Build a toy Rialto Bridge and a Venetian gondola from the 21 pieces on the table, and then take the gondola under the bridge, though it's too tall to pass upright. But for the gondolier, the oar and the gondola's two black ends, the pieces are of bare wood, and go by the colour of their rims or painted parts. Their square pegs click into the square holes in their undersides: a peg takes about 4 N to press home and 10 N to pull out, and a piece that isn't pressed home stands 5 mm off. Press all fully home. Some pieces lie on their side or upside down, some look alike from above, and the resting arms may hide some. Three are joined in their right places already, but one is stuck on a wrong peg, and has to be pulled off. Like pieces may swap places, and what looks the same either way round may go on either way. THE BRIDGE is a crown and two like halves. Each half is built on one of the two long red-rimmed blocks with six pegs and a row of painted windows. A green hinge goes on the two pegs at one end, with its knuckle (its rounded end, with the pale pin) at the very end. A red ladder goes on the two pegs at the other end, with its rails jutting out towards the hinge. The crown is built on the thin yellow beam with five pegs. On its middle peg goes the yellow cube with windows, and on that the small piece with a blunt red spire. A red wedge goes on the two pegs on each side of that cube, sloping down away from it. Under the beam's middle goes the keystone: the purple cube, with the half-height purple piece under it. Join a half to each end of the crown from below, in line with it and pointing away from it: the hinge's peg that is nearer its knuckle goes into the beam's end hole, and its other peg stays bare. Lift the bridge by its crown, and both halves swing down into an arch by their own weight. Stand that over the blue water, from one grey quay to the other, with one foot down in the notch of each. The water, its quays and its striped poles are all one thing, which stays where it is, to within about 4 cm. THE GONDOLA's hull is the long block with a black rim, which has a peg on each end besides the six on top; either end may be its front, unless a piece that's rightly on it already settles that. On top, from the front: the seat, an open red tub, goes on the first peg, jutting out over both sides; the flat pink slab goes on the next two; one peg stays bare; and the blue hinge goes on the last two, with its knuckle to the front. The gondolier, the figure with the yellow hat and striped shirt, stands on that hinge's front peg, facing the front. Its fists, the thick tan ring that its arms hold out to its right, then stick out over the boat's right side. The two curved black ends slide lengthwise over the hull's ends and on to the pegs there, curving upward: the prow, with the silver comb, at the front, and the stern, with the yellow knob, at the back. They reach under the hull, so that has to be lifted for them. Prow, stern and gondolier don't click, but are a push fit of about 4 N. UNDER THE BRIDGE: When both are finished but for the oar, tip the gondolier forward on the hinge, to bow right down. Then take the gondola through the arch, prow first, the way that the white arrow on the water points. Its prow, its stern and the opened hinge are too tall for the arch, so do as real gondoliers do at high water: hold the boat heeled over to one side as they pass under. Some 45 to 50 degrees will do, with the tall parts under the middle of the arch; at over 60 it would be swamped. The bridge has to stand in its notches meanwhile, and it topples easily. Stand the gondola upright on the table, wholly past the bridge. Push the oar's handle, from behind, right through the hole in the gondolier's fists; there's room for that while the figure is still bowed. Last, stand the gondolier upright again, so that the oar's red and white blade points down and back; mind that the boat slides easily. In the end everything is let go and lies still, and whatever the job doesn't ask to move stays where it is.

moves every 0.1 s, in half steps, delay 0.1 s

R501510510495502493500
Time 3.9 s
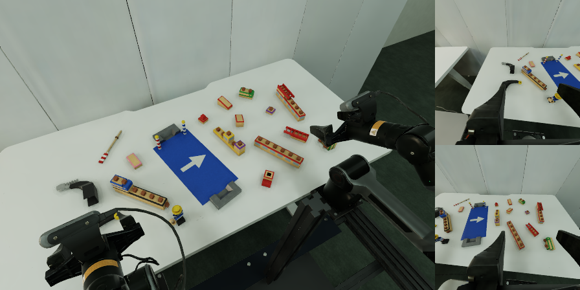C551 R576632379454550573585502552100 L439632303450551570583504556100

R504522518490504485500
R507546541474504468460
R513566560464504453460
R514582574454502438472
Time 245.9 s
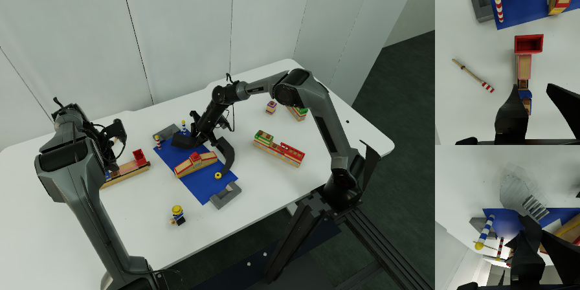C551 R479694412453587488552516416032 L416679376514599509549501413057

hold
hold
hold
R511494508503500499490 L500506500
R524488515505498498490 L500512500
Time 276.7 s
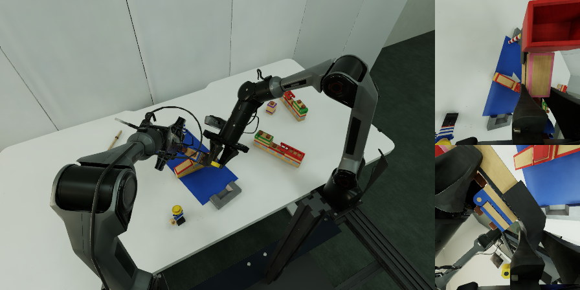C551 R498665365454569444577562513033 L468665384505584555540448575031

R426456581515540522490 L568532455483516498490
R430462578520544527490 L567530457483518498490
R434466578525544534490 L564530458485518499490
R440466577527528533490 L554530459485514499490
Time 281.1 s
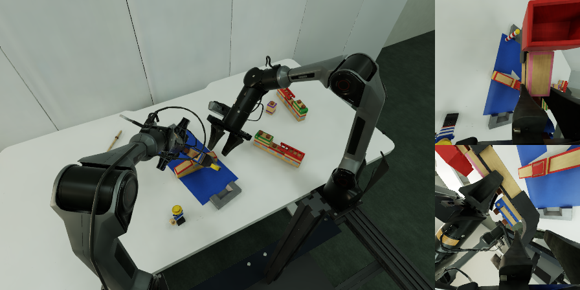C551 R500657372450568446575565513050 L471665384507583555546448572031

R518502501500496496500 L423518483488502505490
R518502501500496496500 L401526473485506507490
R518502501498496495500 L388532466484510509490
R518502501498496495500 L383534464483512511490
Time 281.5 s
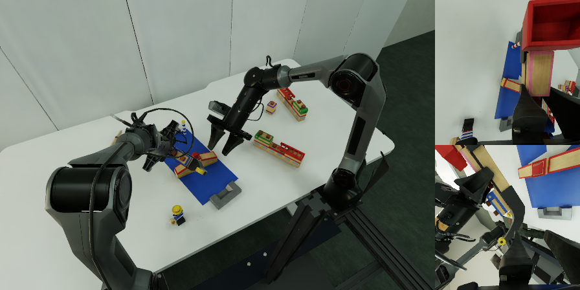C551 R500657372450568446575565513050 L460667382506586551551453572031

R518502501498496495500 L383536464481514510490
R517502498500494496500 L386534463481514510490
R517502498500494496500 L385532464482514508490
R514502499 L386526467482514508490
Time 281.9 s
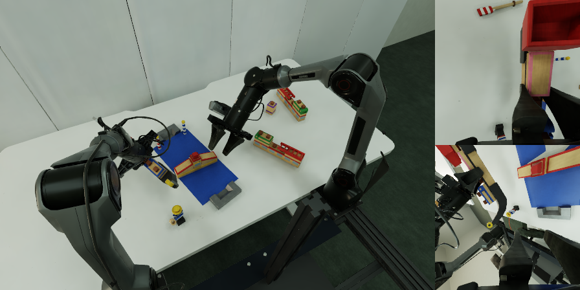C551 R501657372451568446575565513050 L441672376504591542562465570031

R512500500 L385526469484514509490
R512500500 L386526467482514508490
R512500500 L383528464482514508490
R512500500 L384526462482514508490
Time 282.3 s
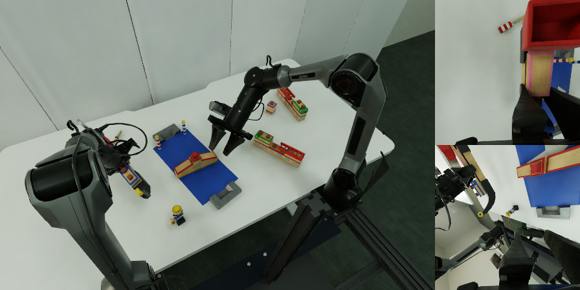C551 R501657372451568446575565513050 L423677372502594534571474566031

R512502500 L382526461481514510490
R512502500 L385526460481514510490
R509502500 L383526459481514510490
R507500499 L384526457482514508490
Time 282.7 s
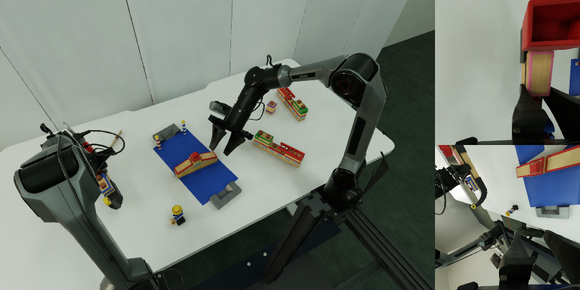C551 R501657372451569446575564514050 L404682368498597526579486560031

R507500499 L384526457482514508490
R507500499 L391526458483512507490
R507500499 L397528460485512507490
R507502499 L420528463486508504490
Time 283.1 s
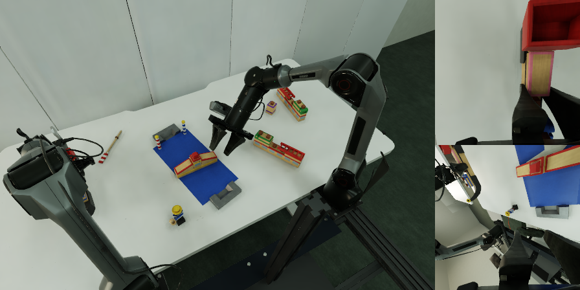C551 R502657372452569446575564514050 L386687363494598519586496552031

R504502500 L438526468489504503490
L463520475491500500490
L481514481495496497490
L491506484497494496490
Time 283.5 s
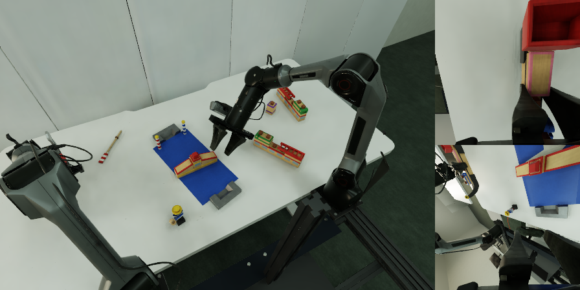C551 R502657372452569445576564514050 L377691360491599514589501546031

L493502485497494496490
L493498485497494496490
L493498485497492496490
L493498485497492496490
